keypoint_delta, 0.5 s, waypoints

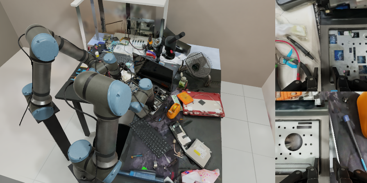R 98 1073 828, 19 96 18, 69 0 -72, 30. L -127 1075 1063, 19 97 17, 69 -1 -72, 32. Camera 1112, 0 73 68, 100 0 0

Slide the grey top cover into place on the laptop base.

R500496500522501479480501522 L501496500478500522521499477
